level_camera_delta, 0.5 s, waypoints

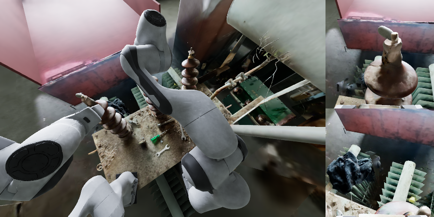R -139 409 437, -41 88 25, 62 7 78, 38. L -356 412 124, -44 74 51, 76 0 65, 36. Camera 962, 0 92 39, 100 0 0

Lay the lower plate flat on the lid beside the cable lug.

R500522398504482508495 L500500500500500500489
